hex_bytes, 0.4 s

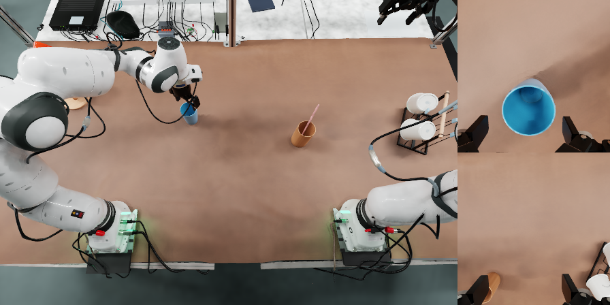R 539 568 673, 0 100 8, 100 0 -1, 89. L -202 903 578, -1 100 -1, 84 0 -54, 89. Camera 1038, -1 93 36, 100 1 0

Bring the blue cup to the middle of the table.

8008008008008008000027FC80A887800800800000
